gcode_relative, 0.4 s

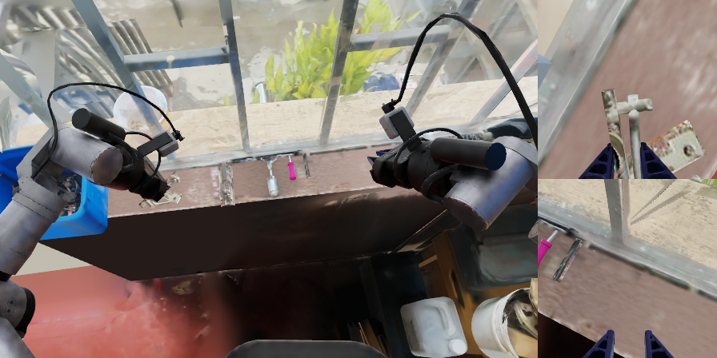R 499 -204 146, 56 36 -75, 53 -85 0, 21. L 489 256 20, 21 -27 -94, -77 -63 0, 18. Camera 151 0 850, 39 2 -92, 0 -100 -2

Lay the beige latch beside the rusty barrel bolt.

T1 G91 G1 X0.0 Y0.0 Z0.0 A0.0 B0.0 C0.0 S21.7
T2 G91 G1 X-1.5 Y-2.2 Z21.5 A0.5 B0.2 C1.9 S0.0
